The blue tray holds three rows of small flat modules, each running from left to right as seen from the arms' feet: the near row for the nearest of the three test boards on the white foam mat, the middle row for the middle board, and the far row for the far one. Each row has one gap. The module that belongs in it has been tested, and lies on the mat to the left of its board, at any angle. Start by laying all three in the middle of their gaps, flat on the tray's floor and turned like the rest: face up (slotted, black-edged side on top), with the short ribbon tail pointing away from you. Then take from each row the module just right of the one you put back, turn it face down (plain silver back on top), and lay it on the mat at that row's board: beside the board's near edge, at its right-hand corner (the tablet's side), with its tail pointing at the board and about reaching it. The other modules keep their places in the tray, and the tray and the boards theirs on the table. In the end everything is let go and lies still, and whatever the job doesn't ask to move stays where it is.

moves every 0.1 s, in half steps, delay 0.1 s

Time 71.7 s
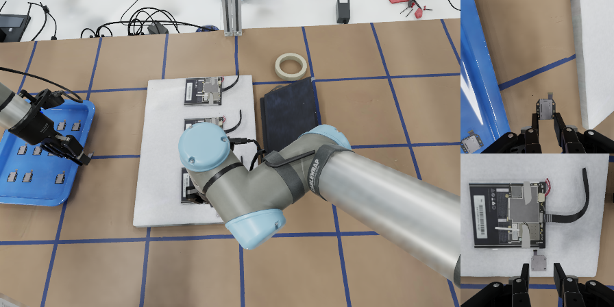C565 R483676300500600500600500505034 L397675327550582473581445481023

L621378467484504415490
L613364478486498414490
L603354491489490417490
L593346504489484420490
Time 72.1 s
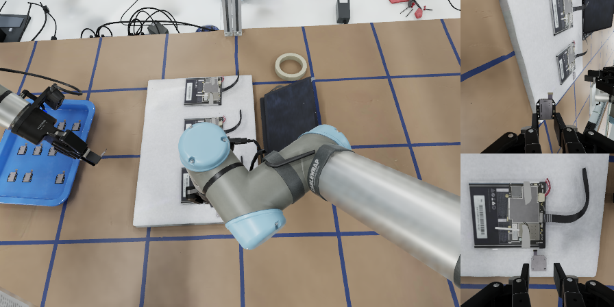C565 R483676300500600500600500505034 L411661323575558467556419484023

L581344517489480425490
L567346529490476429490
L556352537492472436490
L543360545492470445490
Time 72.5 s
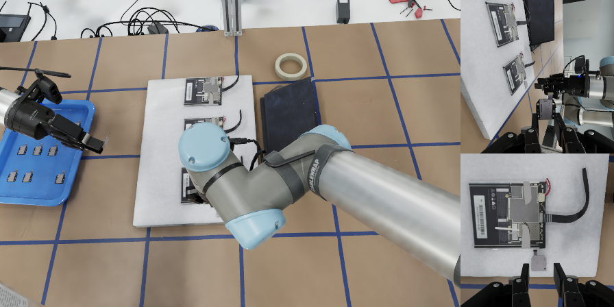C565 R483676300500600500600500505034 L420644324590533471532406491023

L533372549492470451490
L523386551492472459490
L515402548492474465490
L511418544494476472490
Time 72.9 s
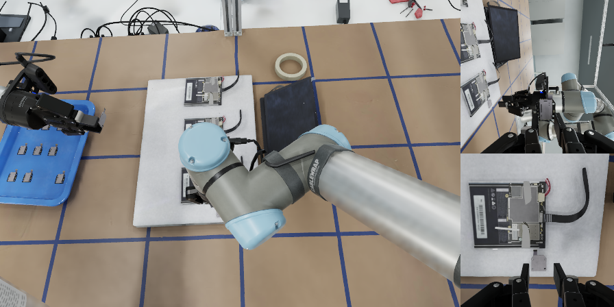C565 R483676300500600500600500505034 L424628330598512482512401496023

L506436537494480477490
L505456527495486485490
L502472518497490492490
L502484510499494496490
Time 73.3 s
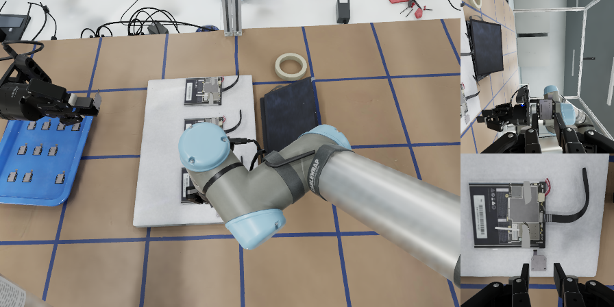C565 R483676300500600500600500505034 L425620335600501491501400499023

L500492506
L500496503
hold
R494500503
